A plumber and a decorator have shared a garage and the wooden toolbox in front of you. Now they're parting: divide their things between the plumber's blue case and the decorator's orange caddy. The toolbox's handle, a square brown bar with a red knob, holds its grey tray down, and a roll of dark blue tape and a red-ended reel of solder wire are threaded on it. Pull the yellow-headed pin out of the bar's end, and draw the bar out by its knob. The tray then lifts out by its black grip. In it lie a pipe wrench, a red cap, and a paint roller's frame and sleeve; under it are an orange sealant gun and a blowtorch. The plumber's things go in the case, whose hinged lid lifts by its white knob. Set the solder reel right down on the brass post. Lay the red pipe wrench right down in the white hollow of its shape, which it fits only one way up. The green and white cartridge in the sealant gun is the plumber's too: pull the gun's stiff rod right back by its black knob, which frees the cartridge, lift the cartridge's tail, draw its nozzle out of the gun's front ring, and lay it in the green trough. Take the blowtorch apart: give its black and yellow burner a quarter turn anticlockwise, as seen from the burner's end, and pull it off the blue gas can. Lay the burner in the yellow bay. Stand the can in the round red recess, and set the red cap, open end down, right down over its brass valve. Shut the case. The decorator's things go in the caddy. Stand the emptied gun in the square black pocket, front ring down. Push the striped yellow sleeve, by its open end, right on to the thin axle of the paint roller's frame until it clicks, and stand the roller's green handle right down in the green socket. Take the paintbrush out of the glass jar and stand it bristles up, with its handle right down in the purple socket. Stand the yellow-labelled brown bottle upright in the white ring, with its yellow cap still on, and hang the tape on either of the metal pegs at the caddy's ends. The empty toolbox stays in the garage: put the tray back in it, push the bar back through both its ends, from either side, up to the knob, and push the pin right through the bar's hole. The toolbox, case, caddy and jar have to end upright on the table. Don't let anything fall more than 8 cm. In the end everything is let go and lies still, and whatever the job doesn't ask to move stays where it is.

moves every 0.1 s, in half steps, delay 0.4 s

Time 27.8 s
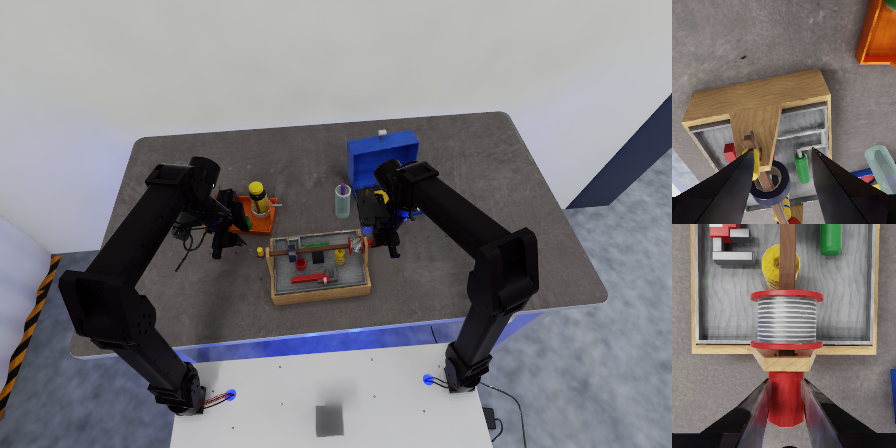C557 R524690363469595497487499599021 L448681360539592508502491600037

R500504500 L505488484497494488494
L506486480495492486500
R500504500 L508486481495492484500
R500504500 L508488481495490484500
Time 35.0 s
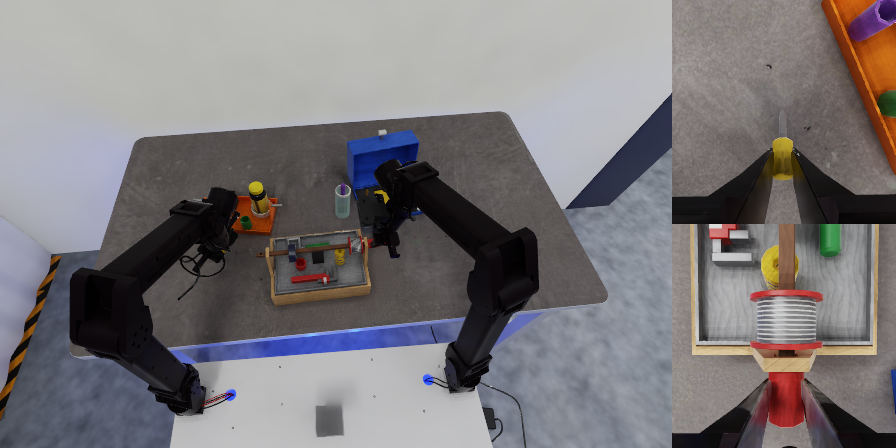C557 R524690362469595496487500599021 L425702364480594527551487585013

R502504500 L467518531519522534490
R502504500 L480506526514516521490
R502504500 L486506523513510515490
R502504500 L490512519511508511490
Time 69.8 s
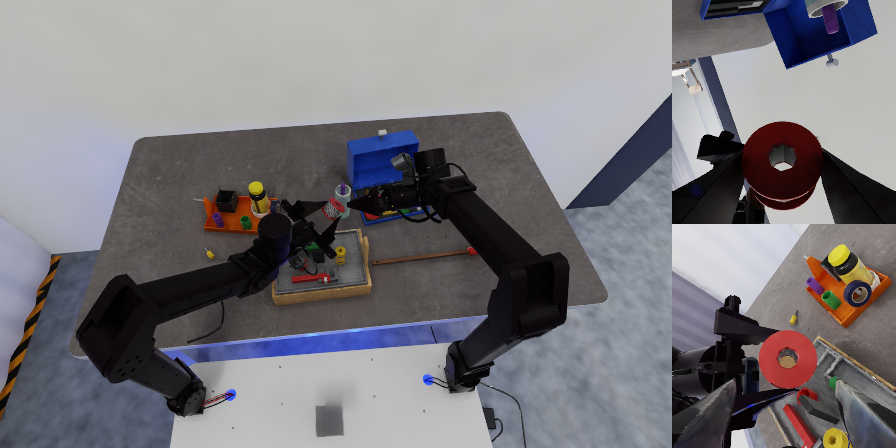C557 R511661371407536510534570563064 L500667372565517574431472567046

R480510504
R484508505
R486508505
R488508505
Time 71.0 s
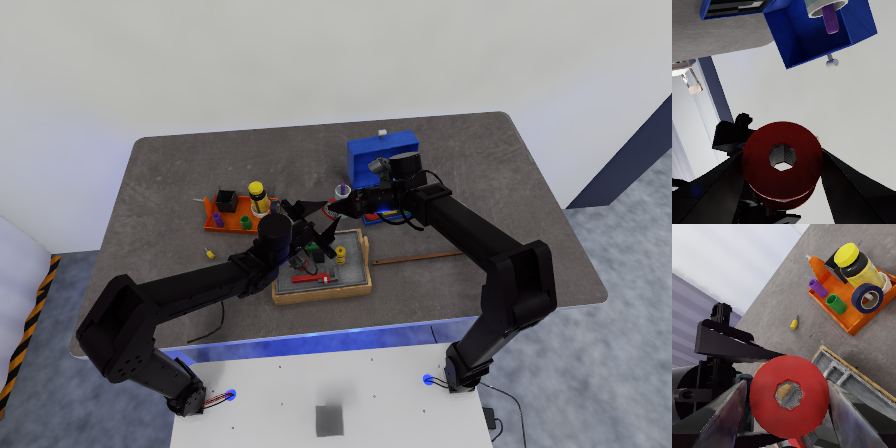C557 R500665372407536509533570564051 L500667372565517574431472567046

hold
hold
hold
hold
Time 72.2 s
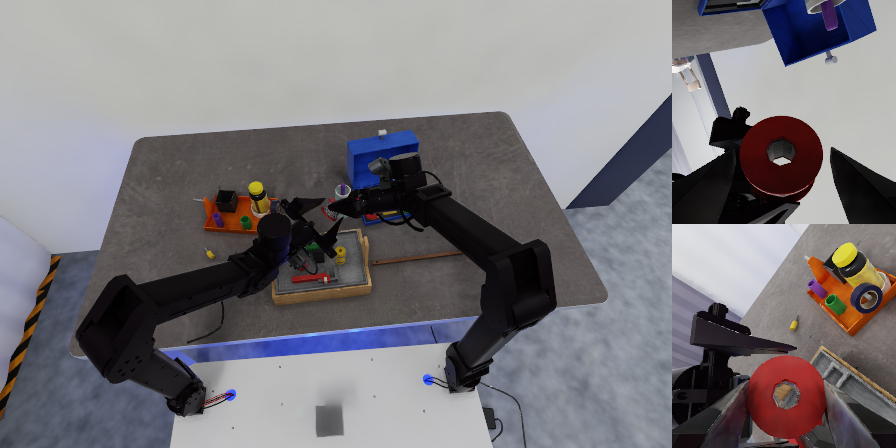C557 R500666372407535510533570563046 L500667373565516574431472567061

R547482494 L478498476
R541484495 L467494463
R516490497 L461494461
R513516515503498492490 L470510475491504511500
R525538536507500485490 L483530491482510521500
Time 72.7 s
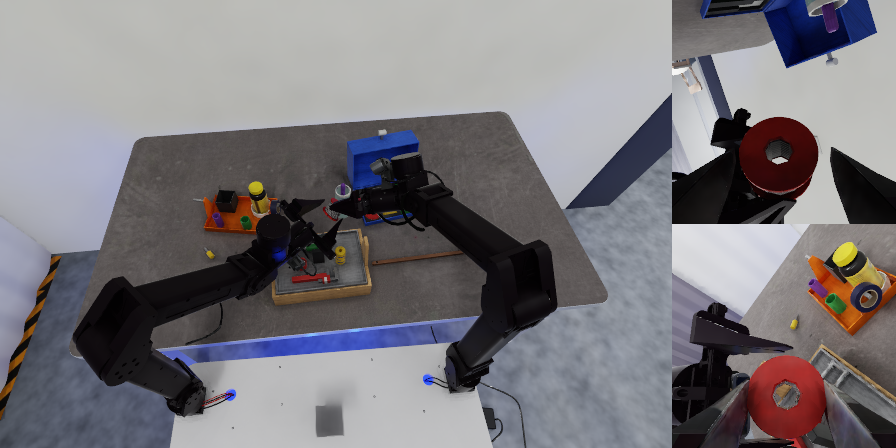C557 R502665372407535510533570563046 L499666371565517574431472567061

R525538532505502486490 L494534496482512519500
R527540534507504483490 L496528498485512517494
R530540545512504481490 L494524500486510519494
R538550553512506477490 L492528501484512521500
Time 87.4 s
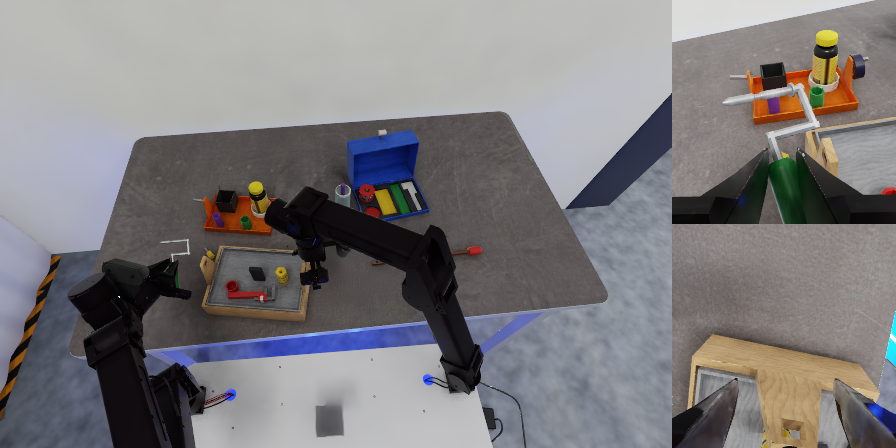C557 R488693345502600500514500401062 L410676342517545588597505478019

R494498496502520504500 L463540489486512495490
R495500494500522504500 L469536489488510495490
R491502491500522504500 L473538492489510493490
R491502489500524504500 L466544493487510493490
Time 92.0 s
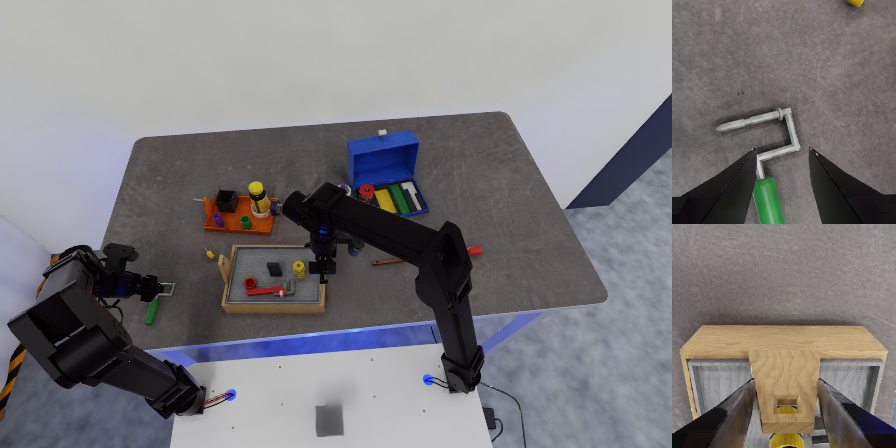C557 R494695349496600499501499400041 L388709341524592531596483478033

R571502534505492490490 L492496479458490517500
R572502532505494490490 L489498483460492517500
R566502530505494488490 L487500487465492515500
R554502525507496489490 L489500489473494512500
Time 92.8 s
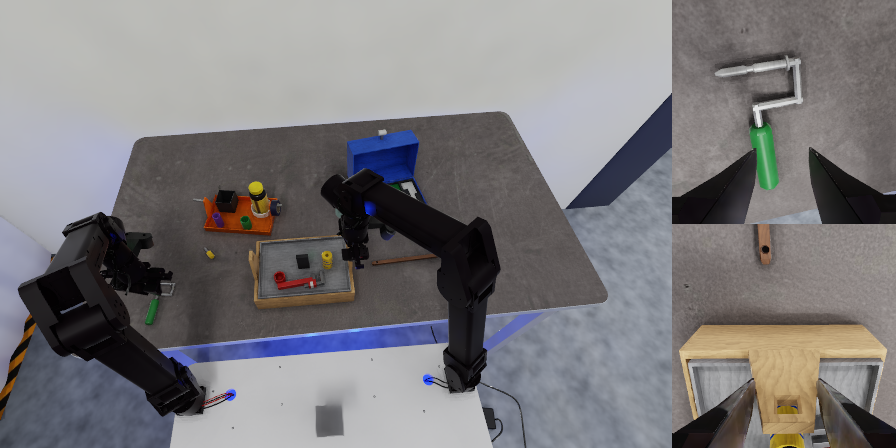C557 R511695357495600498510498400040 L387708335509599486599490492033

R539502517505498488490 L488502501483498509500
R537502517505498488490 L486506505481498510500
R537502517507498487490 L488508505479498512500
R537502517507500487490 L486506505479498512500
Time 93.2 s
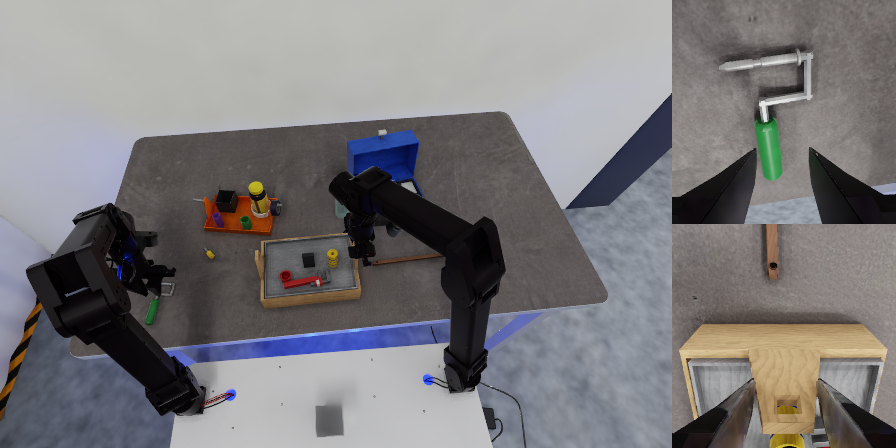C557 R514695358494600498512498401040 L386710335505596473600493495033

R535502515507500487490 L490502501485498509500
R533502515507500487490 L492498497494500505500
R531502515505500486490 L494496498
R529502514505500486490 L492498499
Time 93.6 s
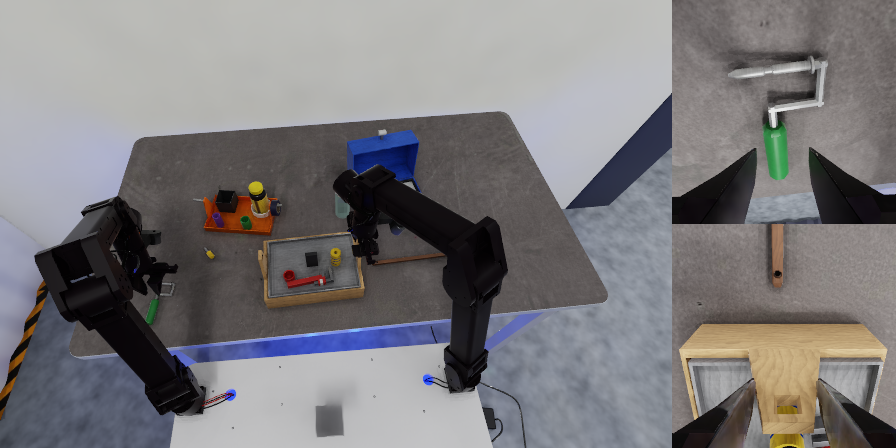C557 R516694359494600498513498401040 L385711336502593463600496497033

R529502512507500487490 L492498497
R529502512507500489490 L492496499
R527502512505502488490 L494498500
R523502512505500488490
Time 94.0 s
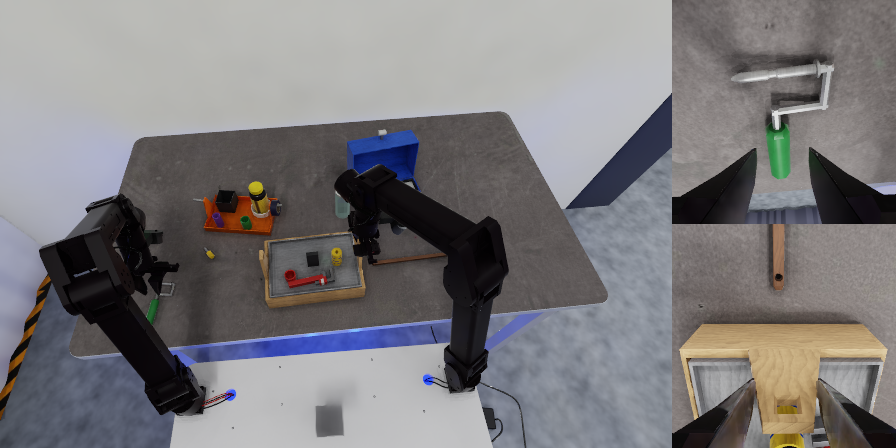C557 R517694360494600498514498401040 L385712336502591459600497498033

R517502509505502490490
R507502507504500494490
R504502504
R504502504
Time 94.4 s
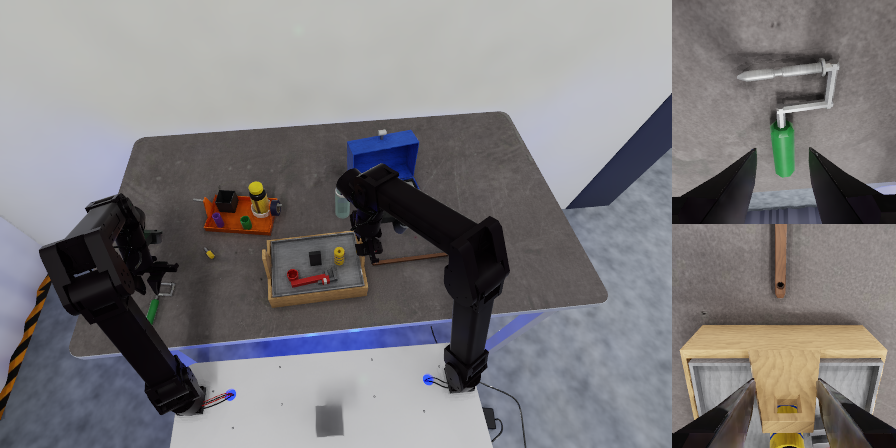C557 R519694360496600498514499401040 L384711336500591459600499497033

R504502504
R502502504
R502502504
R502502504
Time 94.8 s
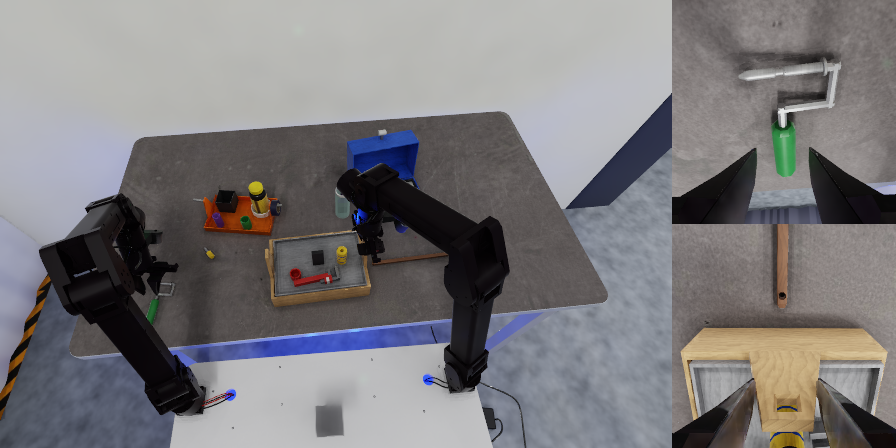C557 R520694361499600499514499401040 L384711336500591459600499497033

R502502504
R502502504
R502502504
R502502504
R502502504502500498519 L499524488499498514494
R502502504502500498519 L500548476500496526494
R500502504502500500517 L497548482502496522495
R469496483491500517500 L495536494505496512500
R467470481491498517500 L494518501506498504472
R473444484491498515500 L496506502504500502473
R483428487493500509500 L496500504502500500483
R489426483491500507500 L496500504502500500483
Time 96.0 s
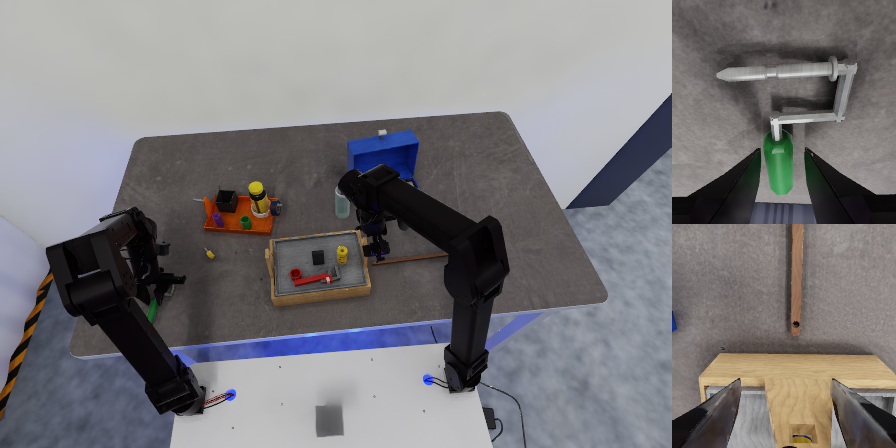C557 R524695364507600504513504401058 L384719332491590457600509498028

R469446461495496510496 L498500504502500500483
R451466442497494512500 L498500504
R452480448499494512500
R452498450497496508491
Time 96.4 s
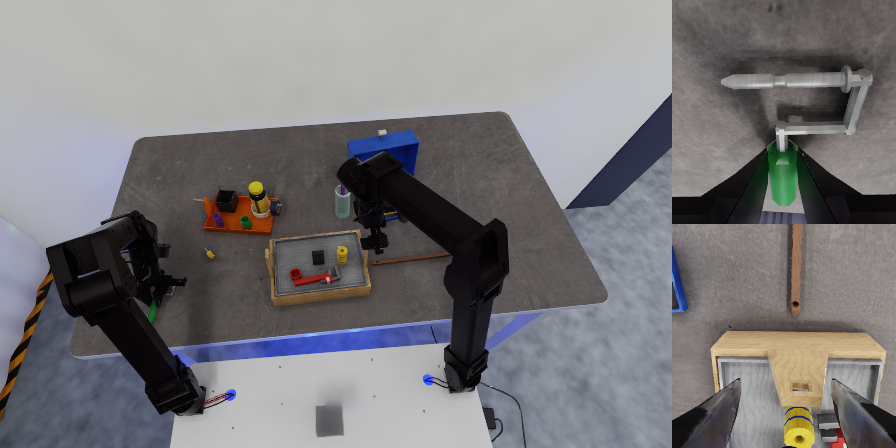C557 R522685363503600504514504401058 L384720332490590458599510499018

R446514445496496506491
R437518439496494506495
R436526451494496503491
R435534461492498499491
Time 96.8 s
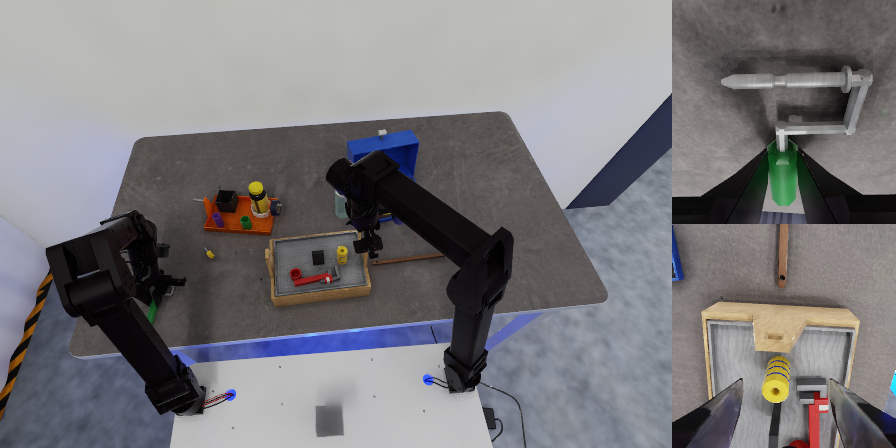C557 R516679357501600506518506402053 L383720332490590458599510499018

R439540467490498497495
R454524476492500501500
R459514487494500503492
R459512491494500505492
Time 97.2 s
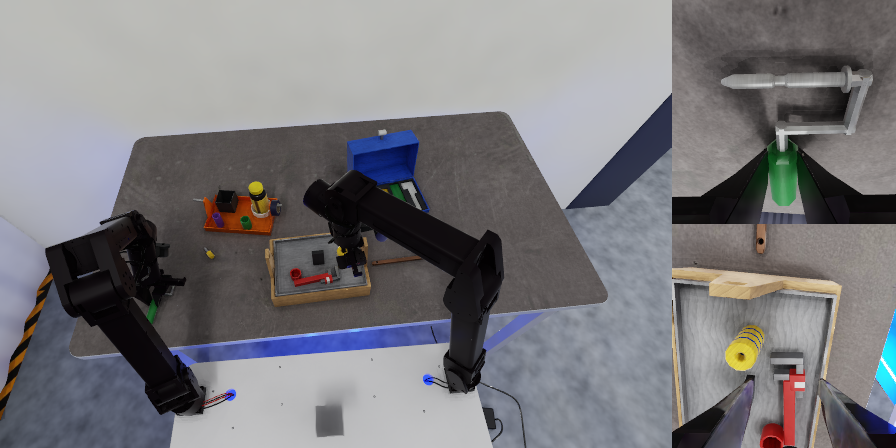C557 R506684348503600506522505403041 L383720332490590458599510499018

R459514489492500503500
R465512489492500505500
R471508488492500505500
R473506488492500505500
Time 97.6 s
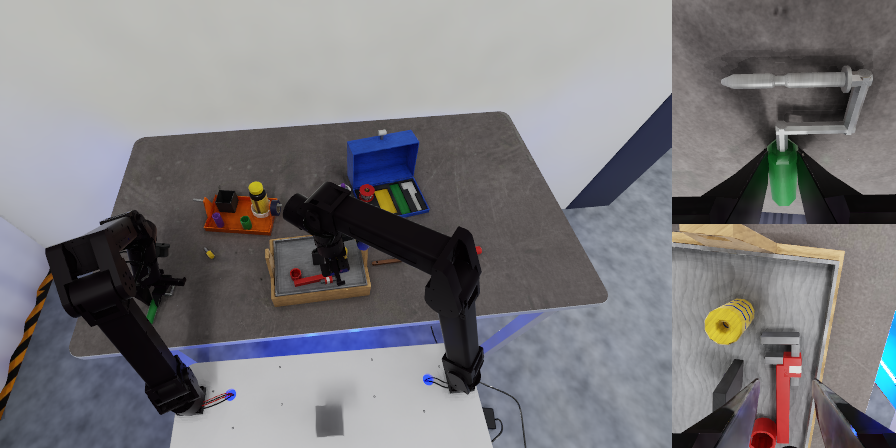C557 R500689346506600505523504403035 L383720332490590459599510499018

R473506486492500505500
R475506486492500503500
R477506486492500503500
R479506486492500503500
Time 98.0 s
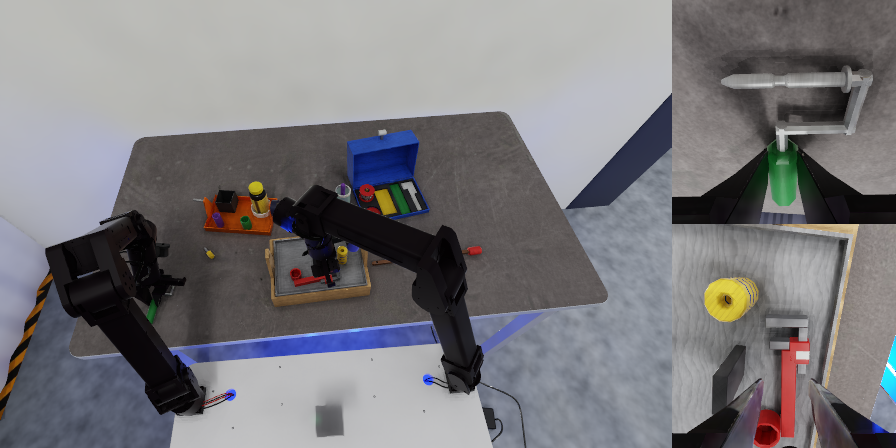C557 R494692346507600505524503403031 L383720332490590459599510499018

R485502487492502505500
R489500487494502505500
R491498485494502505500
R491498485492500505500
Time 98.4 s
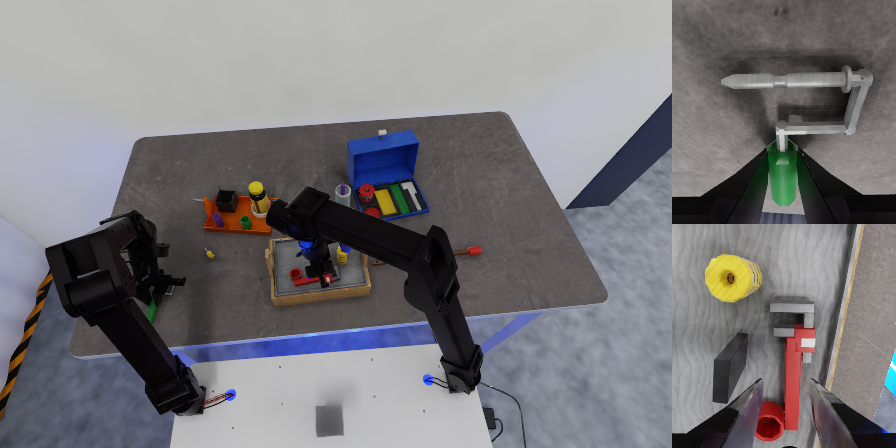C557 R491693346507600505525503403031 L383720332490590459599510499018

R491498485492500505500
R491498485492500505500
R493498489494500503500
R495498492
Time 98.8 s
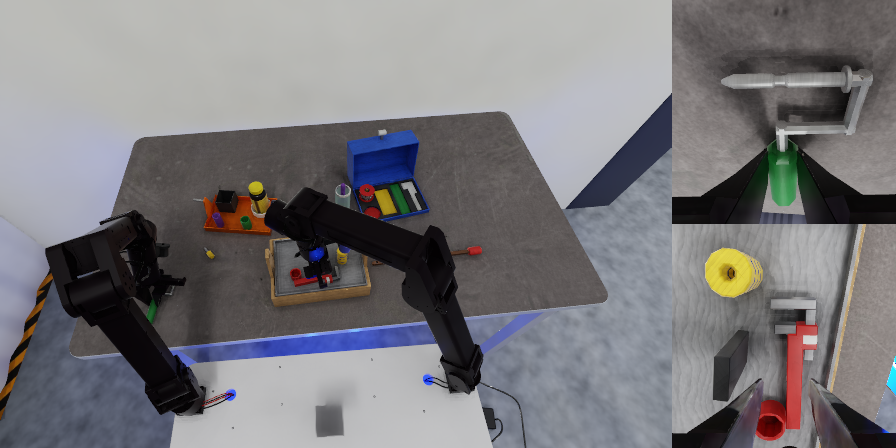C557 R491693346507600505524503403031 L383720332490590459599510499018

R496498496
hold
hold
hold
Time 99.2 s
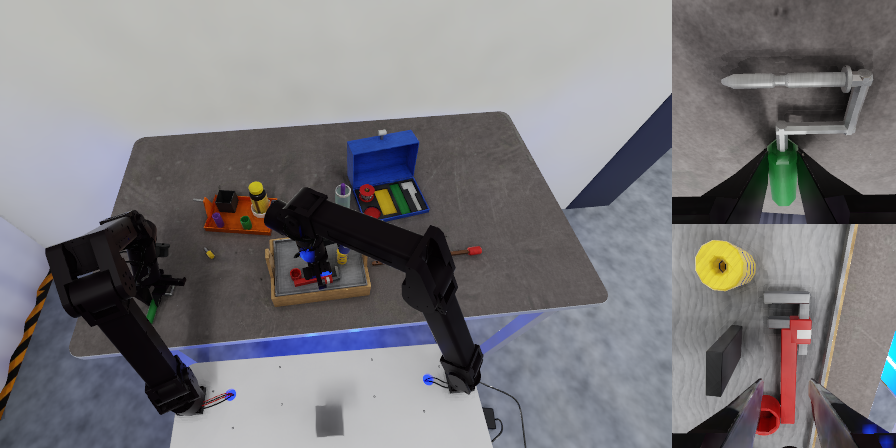C557 R490693345506600502524501403031 L383720332490591459599510499018

hold
R500520500501500492500 L500488500
R500534500503500484500 L500480500
R502536500505500482500 L502476496
R504526502505500486500 L505474490
R503520506505500490500 L505476490
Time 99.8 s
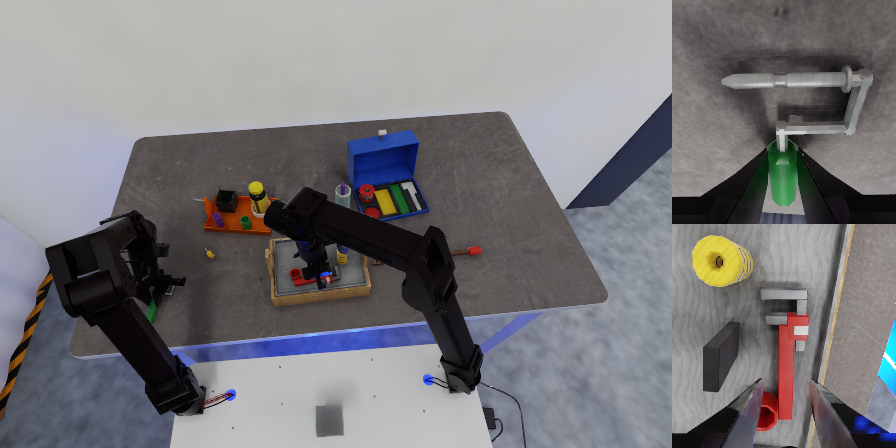C557 R490693344505600502524500403031 L383720332490591459599510499018

R504518504505500492500 L505478492
R502516504505500492500 L505480492
R502514504504500494500 L505482492
R504516504 L505488492
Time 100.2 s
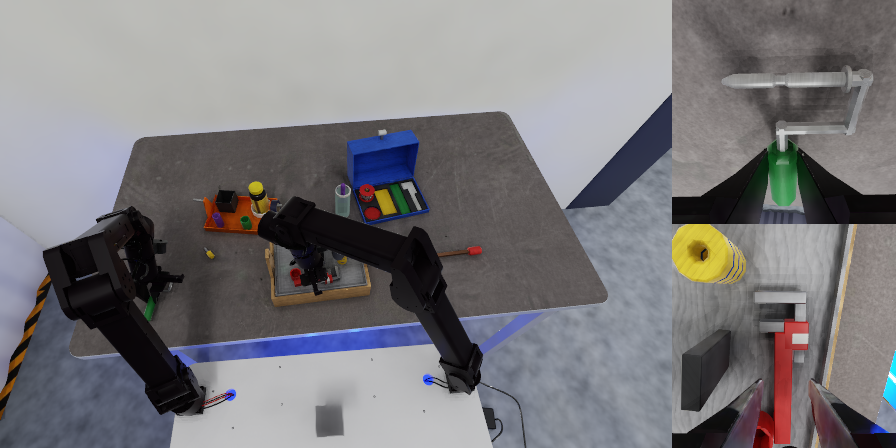C557 R489699344514599503525499403031 L383716333490591460599511499018

R502516504 L505492492
R502516502 L505494492
R502510502502500498470 L503494492
R504506502500500498470 L503494492
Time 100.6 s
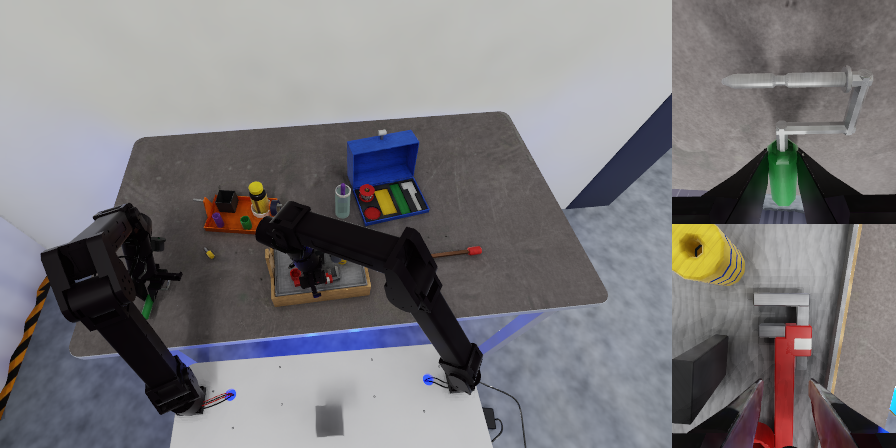C557 R489702344517598504524499403031 L383714333490591460599511499018

R504504502500500498484 L505494492
R504504502500500498489 L502496494
R504504502500500498489
R504504502500500498489
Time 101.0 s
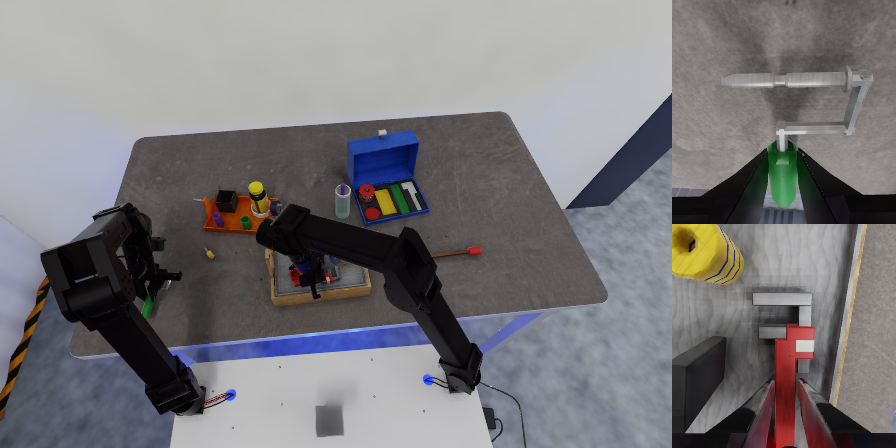C557 R489704344517598504524500403015 L383714333490591460599511499018

R504504502
R504504502
R504502502
R504502502
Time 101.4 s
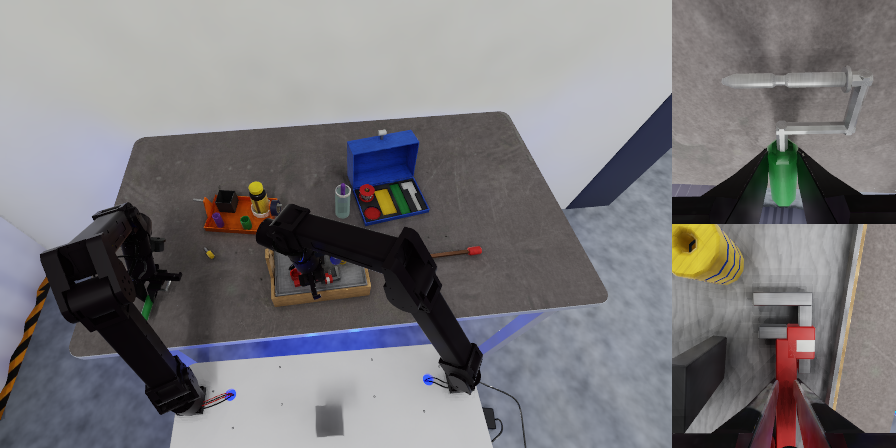C557 R489704344517598504524500403013 L383713332490591459599510499018

R502502502
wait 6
R502482502500500502490 L519488510514502499490
R502464500500500506490 L537476517528506496490
R500438498497500514490 L546472526539508493490
R491412493496498524490 L546476526539508493490
R487428491496496524490 L530486521527506494490
R491430491496494524490 L528486522524506496490
R491424491494494528490 L532484523528508496490
R490424495496494528490 L532482523529508494490
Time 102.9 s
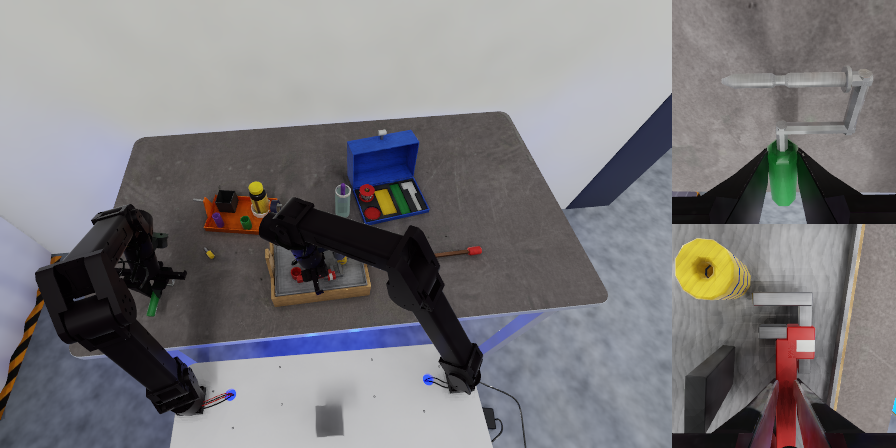C557 R491699346516599503523500403013 L390708334491596475600509497018

R499432516502484524490 L532484525529506494490
R507442535506474521490 L536482525533506495490
R507452533509476517490 L532484523529506494490
R511456537511472517490 L532482527531506495490
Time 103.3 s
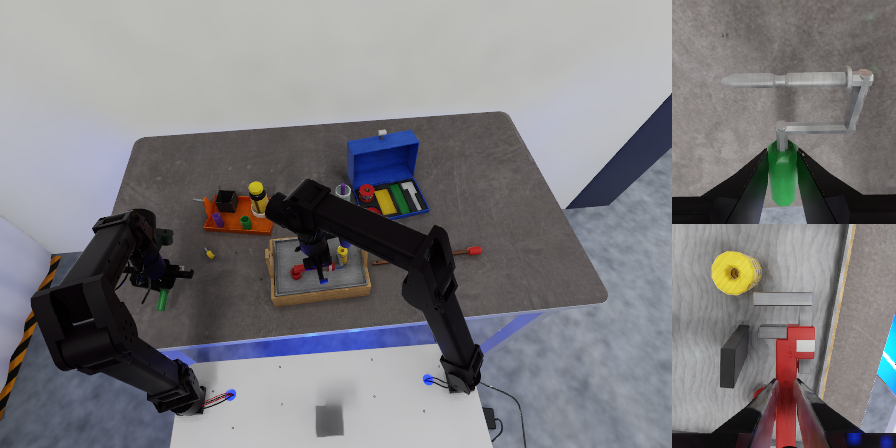C557 R491687347503600502524501403013 L396705337492599491600507494018

R512462547513466515490 L536482527533506495490
R508466543511470515490 L530482527529504494490
R510470543511470511490 L530482527529504494490
R514474547511464511490 L536480527533506495490
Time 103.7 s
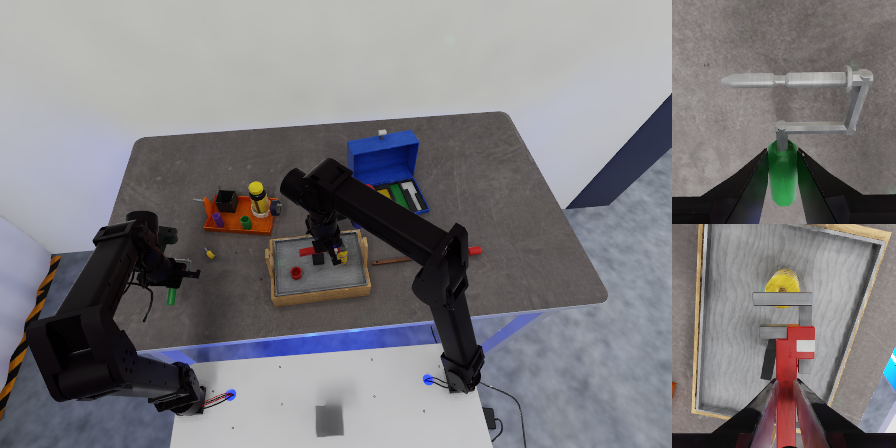C557 R494681353496600504532505405013 L401702339495600506599505491018

R512478543511470511490 L532480527531506495490
R516486546509468507490 L530480529531506495490
R518490550509464507490 L534478529533506495490
R516492546510468505490 L532478527531506495490
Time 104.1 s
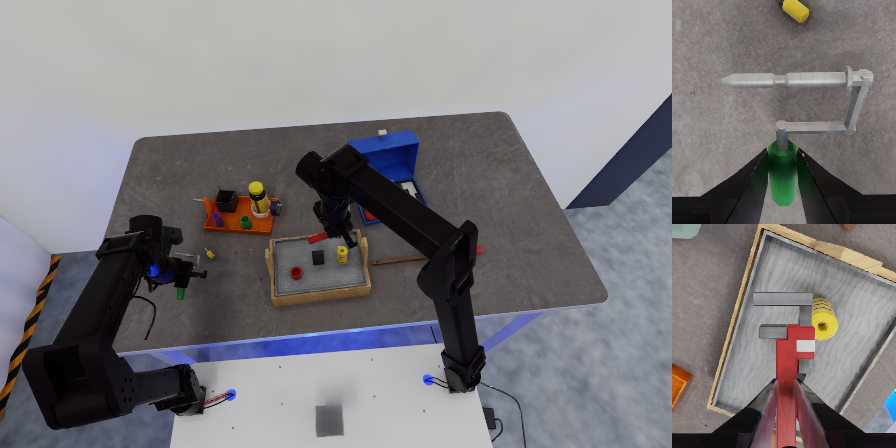C557 R499678363491599508549512413013 L408699342499597524599504488018

R520494548510468505490 L532478529531504495490
R520498550510464503490 L536476529533504495490
R520500548510468503490 L532476529533506495490
R522502548508468503490 L532474529533506495490
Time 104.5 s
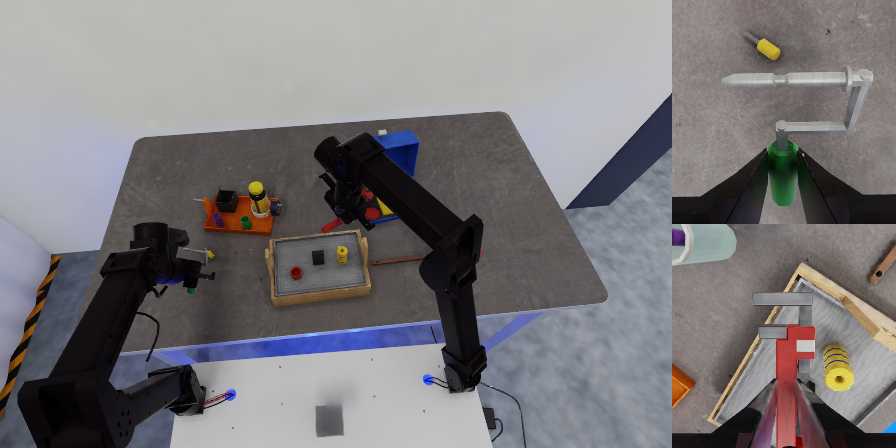C557 R506679373490599510563514423013 L414696345503592540599504484018

R522504550508466501490 L534472529535506495490
R522506548508468501490 L532472529533504495490
R526508544508468501490 L532470529533504493490
R528508548508466499490 L534468529535504493490
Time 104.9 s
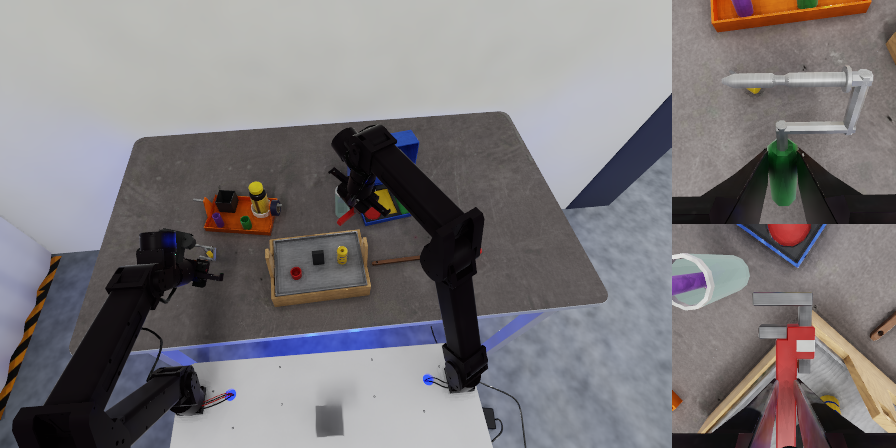C557 R514682382491599510575514435013 L420693347506584554598504481018

R526508548508468499490 L530468527535504495490
R528512546508466499490 L530468527535504495490
R530512545508466499490 L532466529535504495490
R530510547508468499490 L530464527535504495490
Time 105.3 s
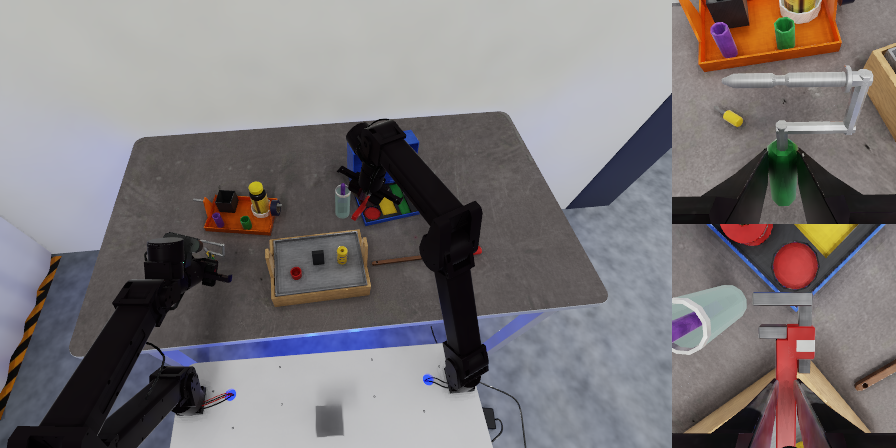C557 R522687391493599509585511449013 L427690350512574567597504478018

R532512549508468499490 L530464527535504495490
R534514547508466499490 L532462527537504495490
R533512543508468499490 L530462525535504495490
R534508545510468499490 L530458525535502493490
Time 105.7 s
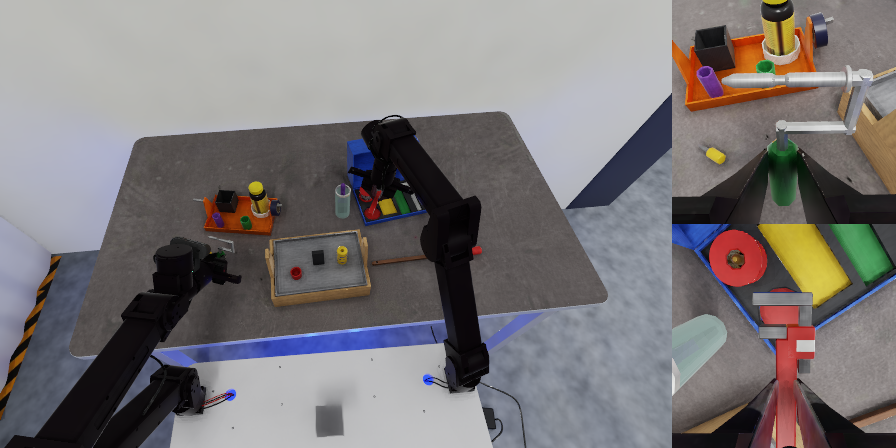C557 R531693399495600508593507465013 L433687353517561578597506475018

R534508549512466499490 L532458525537504493490
R532508545512468499490 L530460523535504493490
R536506545512466499490 L517466515525500494490
R538504547514464501490 L505472510516498495490
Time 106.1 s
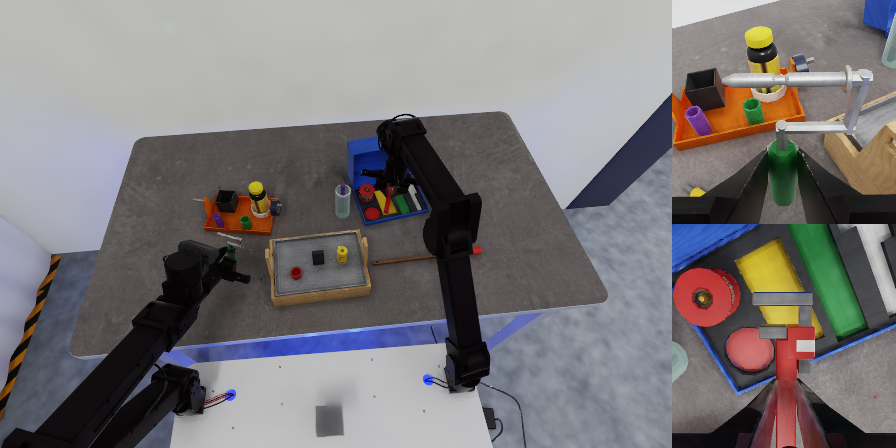C557 R539698405498600507598504479013 L439684356521548585596508472018

R532502545514468503490 L497480508508498497490
R531498543516470503490 L498484506506498499490
R523494540516470505490 L500484506506500499490
R519492536516472505490 L501484506506500499490
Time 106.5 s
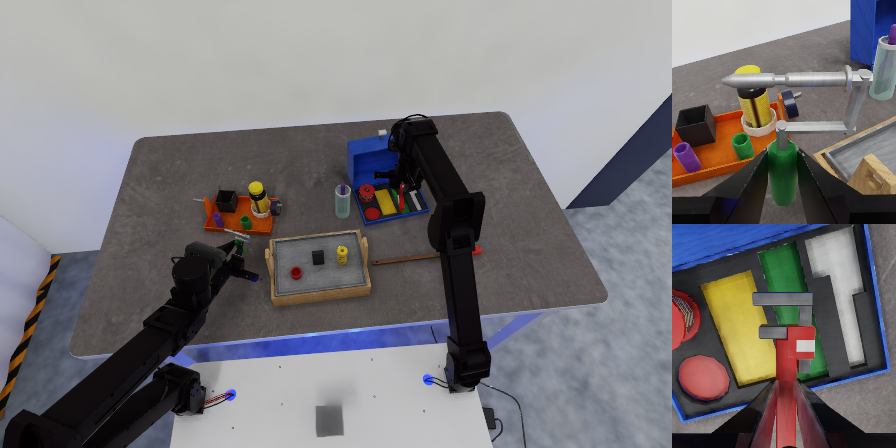C557 R550703412500600508600500500013 L444680358525534591595510471018

R513494531514478505490 L502484504506500497490
R496490526511484507490 L500490502
R484496519509488507490 L500494502
R479500516509492509490
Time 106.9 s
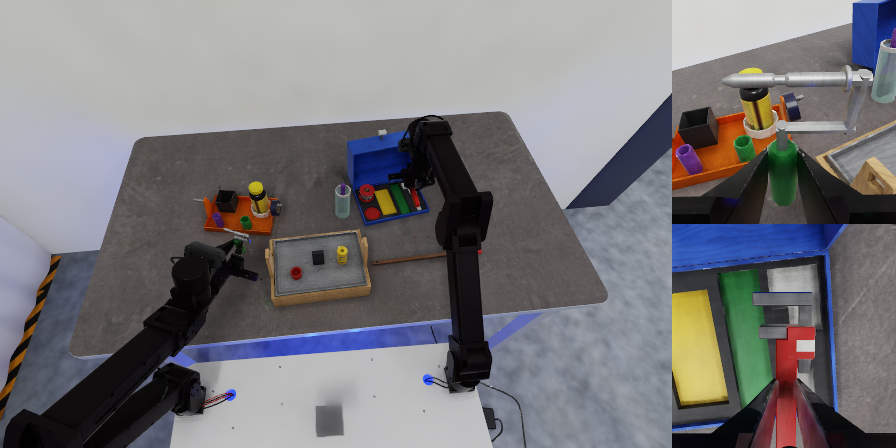C557 R561706418500599512599498515013 L444680359524533591595510471018

R481500516511494509490
R482492519511494509490
R482488521513494507490
R482490521511494507490
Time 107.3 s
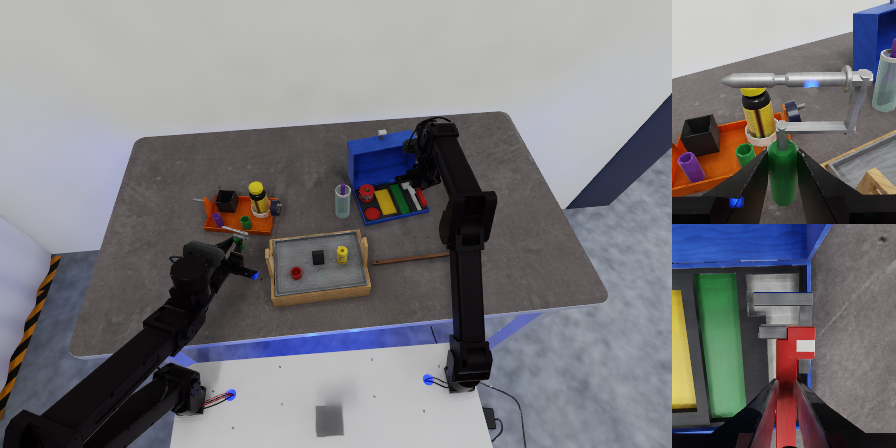C557 R564709419500599513597497522013 L444678359524531592595509472018

R480492518511494507490
R482488519511494507490
R483486517509496507490
R483484517509496507490
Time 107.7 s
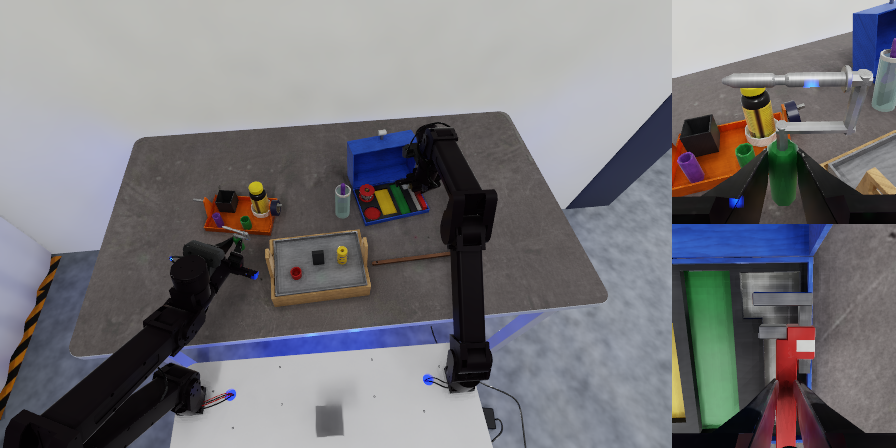C557 R565713419500599513597497523013 L444678359524531592595509472018

R481484514507496507490
R481484514507496507490
R481484514509496507490
R483486513507498507490
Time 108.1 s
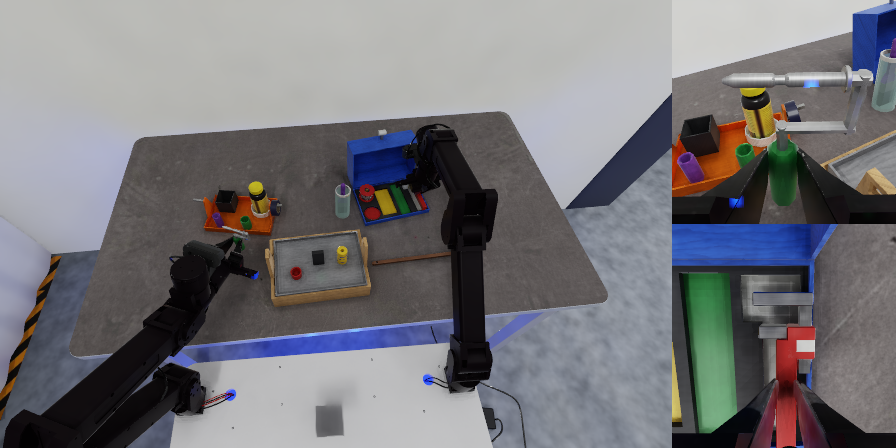C557 R565713420499599515597497524013 L444678359524531592595509472018

R487488509506498504490
R492490503
R496492502
R498496502
hold
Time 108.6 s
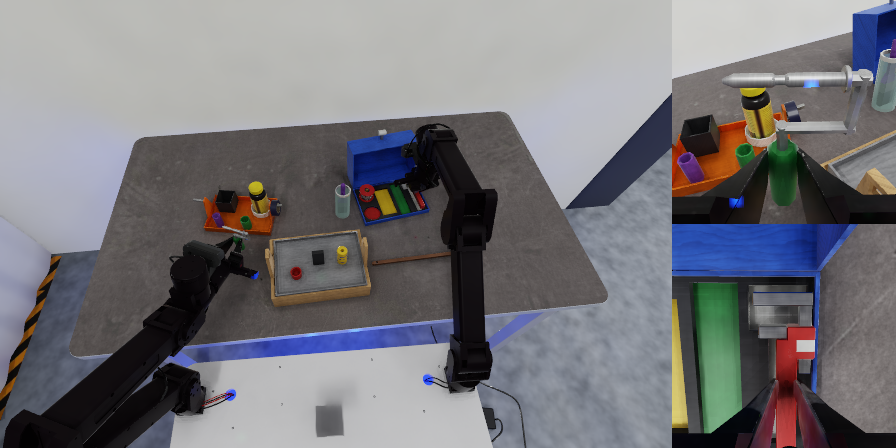C557 R563713421497599517597499525013 L444678359524531592595509472018

hold
hold
R500510500
R500516500
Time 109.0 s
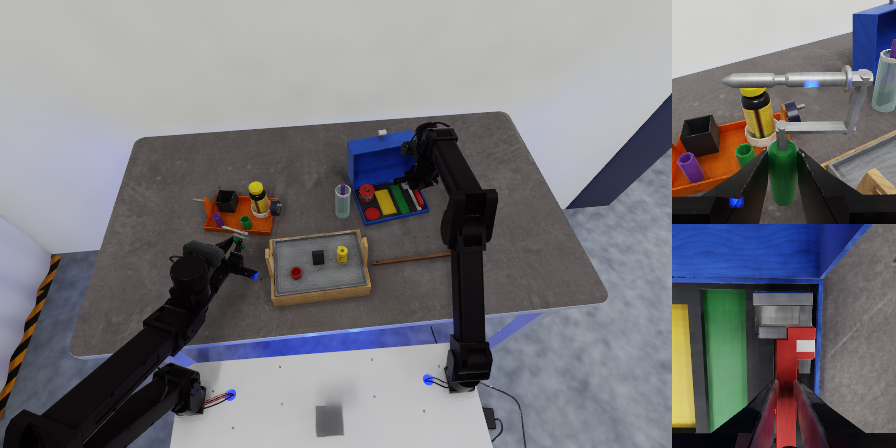C557 R563711422496598518597499526013 L444678359524530592595509472018

R500518500
R500518500
R500512500
R500510500
R500512502
R500510500
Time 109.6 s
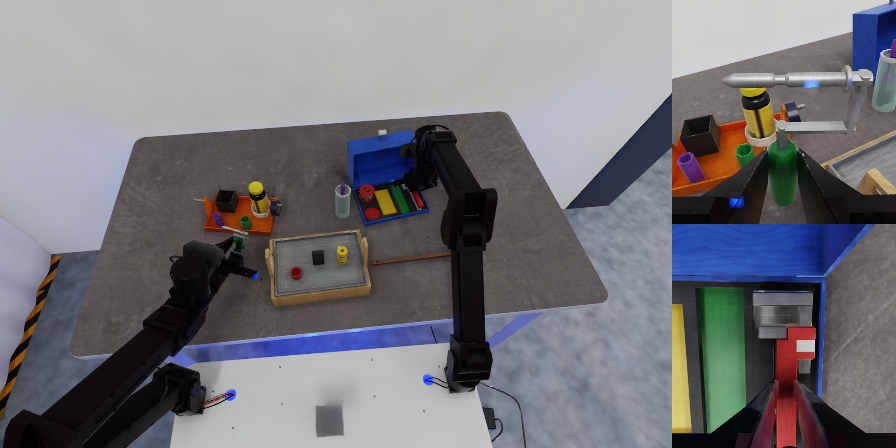C557 R563714422496598518597499526013 L444678359524530592595509472018

R500504502
hold
hold
hold
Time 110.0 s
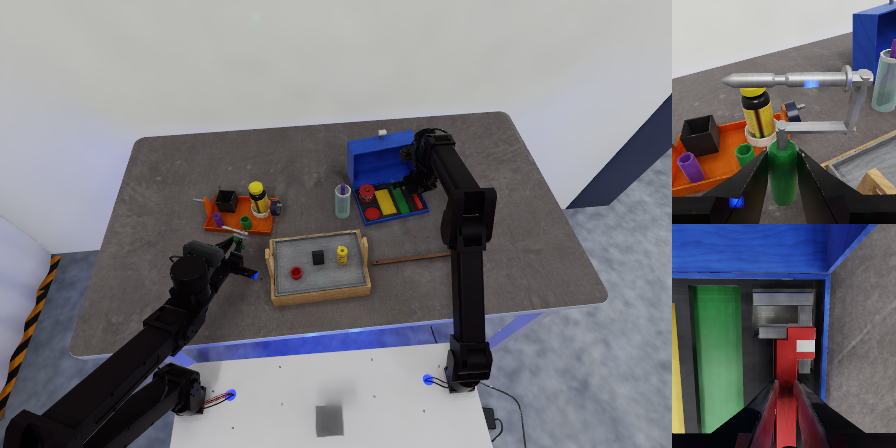C557 R563716422496598518597499526013 L444678359524530592595509472018

hold
R500502502502500502514 L502496494491510507490
R500502502502500502514 L507490491483522515490
R500502500500500500511 L511494485476530520490
L514504481474534522490
R503470492 L514508479472534522490
R503440490 L514508479472534522490
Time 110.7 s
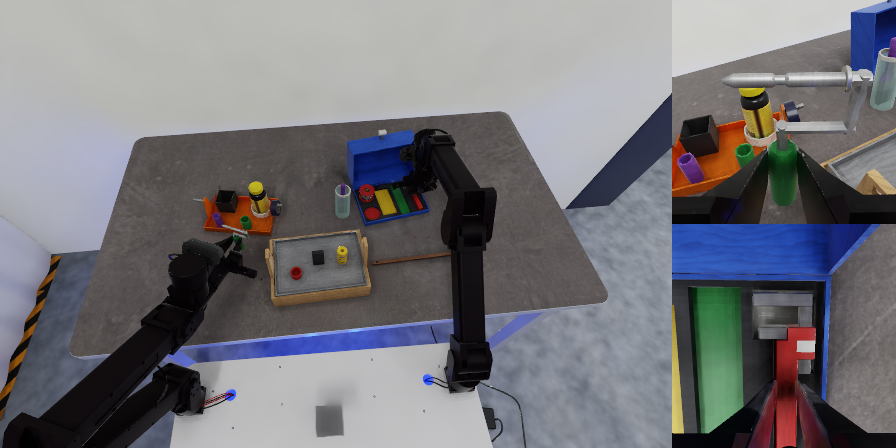C557 R562716422496598518597499526014 L444677359525532591595509470018

R497420486504502500500 L514508479474532520490
R492418481506502500500 L514508479474530520490
R489444483 L512508481481522514490
R472470472508504501500 L511508483483520513490
